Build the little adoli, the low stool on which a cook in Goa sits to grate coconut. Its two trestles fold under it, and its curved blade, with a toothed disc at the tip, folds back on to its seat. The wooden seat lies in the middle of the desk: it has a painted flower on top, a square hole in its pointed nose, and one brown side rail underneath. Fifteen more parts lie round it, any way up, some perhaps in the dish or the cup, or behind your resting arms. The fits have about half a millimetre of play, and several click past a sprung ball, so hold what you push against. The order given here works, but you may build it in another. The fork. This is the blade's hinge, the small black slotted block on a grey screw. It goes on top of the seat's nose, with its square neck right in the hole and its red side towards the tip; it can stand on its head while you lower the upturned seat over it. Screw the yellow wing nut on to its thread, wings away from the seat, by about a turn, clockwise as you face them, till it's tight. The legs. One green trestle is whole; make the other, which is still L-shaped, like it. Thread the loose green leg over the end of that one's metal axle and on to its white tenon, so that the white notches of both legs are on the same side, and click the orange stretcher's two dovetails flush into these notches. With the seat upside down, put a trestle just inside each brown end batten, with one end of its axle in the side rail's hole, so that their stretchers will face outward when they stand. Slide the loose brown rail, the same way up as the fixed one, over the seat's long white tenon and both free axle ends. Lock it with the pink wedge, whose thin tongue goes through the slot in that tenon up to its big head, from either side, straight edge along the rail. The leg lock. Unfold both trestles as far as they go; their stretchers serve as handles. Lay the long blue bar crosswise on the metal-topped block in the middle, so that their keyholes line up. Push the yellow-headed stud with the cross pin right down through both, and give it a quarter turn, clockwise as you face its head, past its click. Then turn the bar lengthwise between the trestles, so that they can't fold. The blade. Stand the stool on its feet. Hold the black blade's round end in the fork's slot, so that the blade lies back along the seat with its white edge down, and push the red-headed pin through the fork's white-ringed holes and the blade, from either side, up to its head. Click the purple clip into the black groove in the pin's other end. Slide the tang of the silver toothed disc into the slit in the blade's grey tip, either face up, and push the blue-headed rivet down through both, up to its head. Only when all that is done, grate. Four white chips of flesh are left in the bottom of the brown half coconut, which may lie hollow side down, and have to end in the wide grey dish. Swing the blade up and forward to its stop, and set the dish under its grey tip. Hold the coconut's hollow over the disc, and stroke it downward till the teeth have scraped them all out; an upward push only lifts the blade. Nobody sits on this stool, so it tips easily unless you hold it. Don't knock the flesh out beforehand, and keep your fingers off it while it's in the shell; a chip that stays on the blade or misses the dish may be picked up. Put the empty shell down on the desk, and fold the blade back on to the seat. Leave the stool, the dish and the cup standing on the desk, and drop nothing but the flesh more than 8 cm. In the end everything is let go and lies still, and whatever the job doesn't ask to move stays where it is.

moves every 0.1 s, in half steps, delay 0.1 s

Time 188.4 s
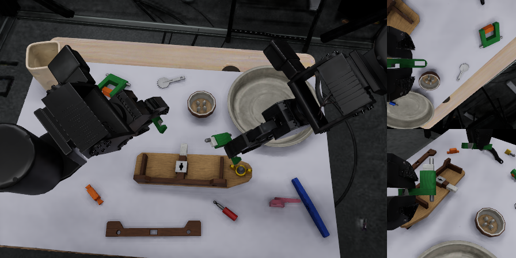C566 R522652305441580488571558540012e609576264 L482645321527586544573452549016e387583257

R489490519496508508490 L516482497506510494490
R489490525494510508490 L520478495508512494490e495508490
R487488525494512510490 L518478497506510494490e495508490
R489488525494512510490 L520480495506512494490
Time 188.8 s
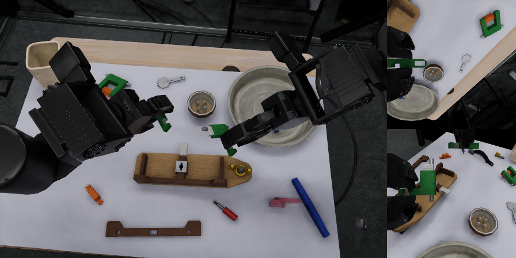C566 R520649309437577489570563534012e608576265 L485641321533583545575448542016e386584255

R495494516496506506490 L512488497504508496490
R493494516498506504490 L510488499504506496490
R489490519496510508490 L516482497506510494490
R487488525494512510490e494516504 L520478495506512494490
